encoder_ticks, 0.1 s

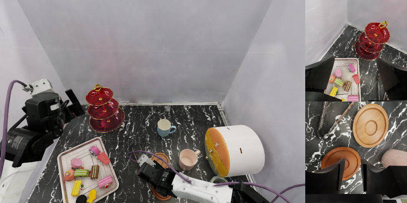R joints 62 88 54 -31 25 5, 210 -67 61, 55 12 -83, 67 -66 35, 35. L joints -14 75 104 -52 -37 -23, 334 309 420, 86 40 -31, 46 -88 13, 94. Camera -52 -33 857, 70 0 -71, 0 -100 0
2751,3050,2661,1690,2330,2107,35,1889,2901,3231,1453,1627,1789,94

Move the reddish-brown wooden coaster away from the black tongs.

2686,3031,2658,1801,2255,1974,37,1889,2901,3231,1453,1627,1789,94
